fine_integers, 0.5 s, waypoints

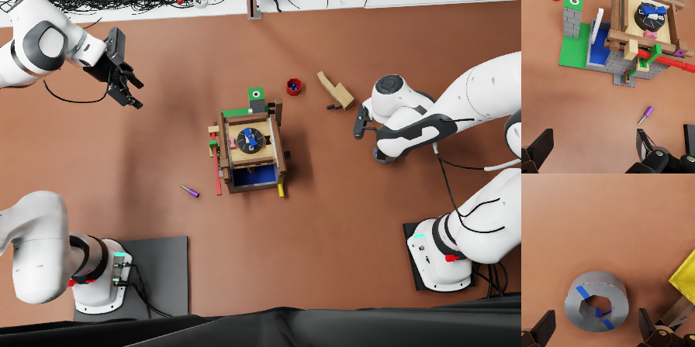R 323 -419 52, -9 -26 -96, 93 -37 1, 88. L 433 351 275, -20 -50 -84, -95 -10 28, 88. Camera -165 28 1171, 35 -1 -94, -6 -100 -1
32341,-41949,5209,24533,16556,-3286,8840,43338,35085,27498,19903,-16580,2389,8835

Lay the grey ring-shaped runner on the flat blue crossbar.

31903,-42371,3922,24819,16481,-3307,8840,43332,35068,27497,19896,-16577,2375,8840
